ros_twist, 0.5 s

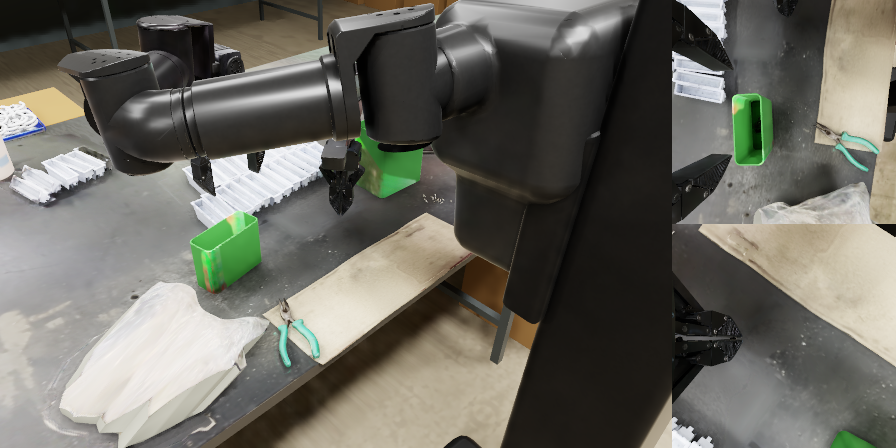R 401 -17 49, -1 1 -100, 74 68 0, 2. L 413 240 192, 0 0 -100, -21 98 0, 103. Camera -404 630 740, 64 -50 -58, -62 -79 0

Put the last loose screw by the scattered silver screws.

right_twist: {linear: {x: -0.035, y: -0.132, z: 0.089}, angular: {x: 0.00, y: -0.01, z: 0.68}}
right_gripper: {position: 0.000}
left_twist: {linear: {x: 0.000, y: 0.000, z: 0.000}, angular: {x: 0.00, y: 0.00, z: 0.00}}
left_gripper: {position: 0.103}
